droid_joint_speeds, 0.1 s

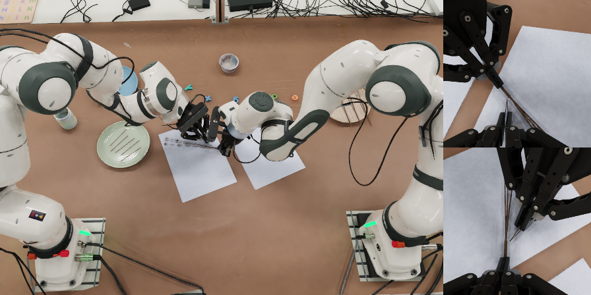R joints 27 37 24 -123 -39 173 3, 321 15 21, 6 35 -94, 99 -17 0, 3. L joints -16 35 -26 -121 -43 148 142, 357 72 22, -36 -48 -80, -64 75 -16, 6. Camera -238 22 1154, 44 -1 -90, -3 -100 -1

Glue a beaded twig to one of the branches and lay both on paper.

[-0.03, 0.01, 0.03, 0.01, 0.02, -0.03, -0.02, 0.98, 0.00, 0.00, 0.00, 0.00, 0.00, 0.00, 0.00, 0.98]
